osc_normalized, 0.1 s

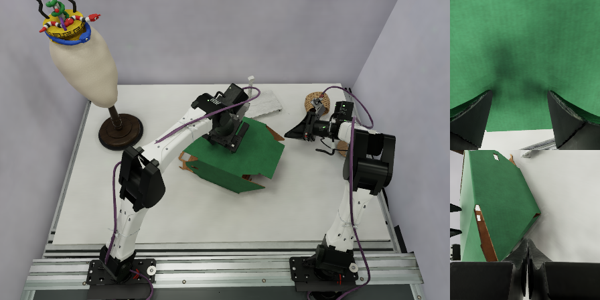R 457 -247 81, 42 84 -34, 27 -47 -84, 0. L 371 -6 142, 34 -17 -92, -50 -86 -2, 69. Camera -154 3 952, 53 -1 -85, -1 -100 1

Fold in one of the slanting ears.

[0.004, 0.016, 0.001, -0.009, -0.015, 0.023, 1.00, 0.000, 0.000, 0.000, 0.000, 0.000, 0.000, -0.44]
